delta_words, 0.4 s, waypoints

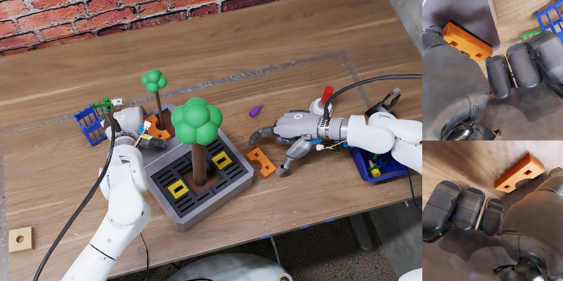R 153 1075 505, -37 89 -27, 59 0 -81, 92, tips -72 -114 230, -71 -223 230, -26 -148 133, -5 -150 127, 11 -158 120. L -152 1021 542, 14 99 9, -59 1 80, 76, tips -84 126 218, -85 218 217, -34 149 119, -15 153 120, 4 157 115. Camera 1112, 0 89 46, 100 0 0

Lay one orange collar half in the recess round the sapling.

R left 3 near 1 tipaway 0 open 2t500500500i500501500 L right 1 up 6 away 4 tipaway 1 close 43i500500500m500500500
